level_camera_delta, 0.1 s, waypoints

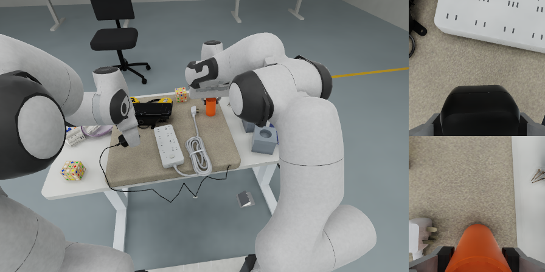R 31 615 817, 0 100 0, 99 0 12, 44. L -288 592 564, 0 100 0, 51 0 -86, 49. Camera 728, 0 72 69, 100 0 0

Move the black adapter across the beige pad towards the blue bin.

R500500500500500500534 L500500500500500500493
